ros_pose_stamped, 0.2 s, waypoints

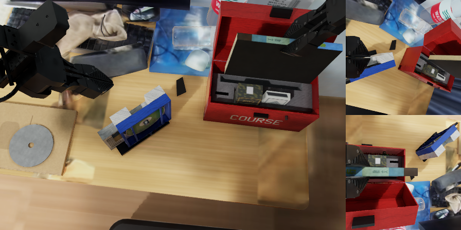R 519 -151 297, 2 35 -94, 100 -2 2, 17. L 399 215 273, 24 -51 -83, -91 -43 0, 2. Camera 155 49 835, 33 4 -94, 11 -99 0
right_pose: {position: {x: 0.5185, y: -0.1509, z: 0.2972}, orientation: {x: -0.700, y: -0.692, z: -0.133, w: 0.119}}
right_gripper: {position: 0.0167}
left_pose: {position: {x: 0.3994, y: 0.2151, z: 0.2734}, orientation: {x: 0.807, y: -0.512, z: 0.248, w: 0.158}}
left_gripper: {position: 0.0018}

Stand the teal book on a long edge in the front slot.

right_pose: {position: {x: 0.5254, y: -0.1524, z: 0.2810}, orientation: {x: -0.702, y: -0.690, z: -0.133, w: 0.119}}
right_gripper: {position: 0.0000}
left_pose: {position: {x: 0.3997, y: 0.2152, z: 0.2734}, orientation: {x: 0.807, y: -0.512, z: 0.247, w: 0.158}}
left_gripper: {position: 0.0016}
